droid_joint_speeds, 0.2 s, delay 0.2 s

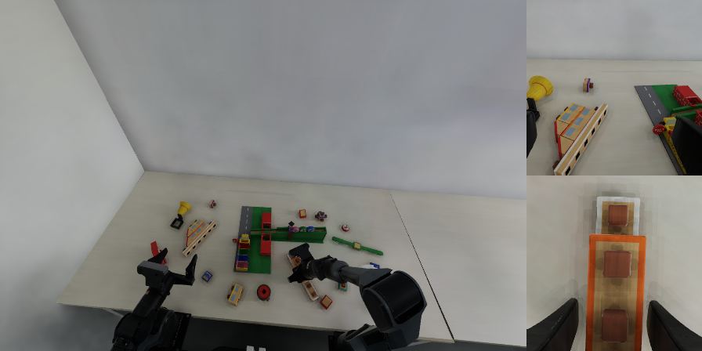R joints 30 94 -28 6 11 -8, 230 -162 30, 26 15 -96, 51 -86 0, 50. L joints -7 -1 -1 -6 17 1, 170 272 214, 97 -11 -20, -11 -99 1, 100. Camera -93 -7 906, 69 4 -72, 10 -99 3

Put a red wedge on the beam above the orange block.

[0.02, 0.00, 0.00, -0.03, -0.01, 0.05, 0.50, 0.00, 0.00, 0.00, 0.00, 0.00, 0.00, 0.00]
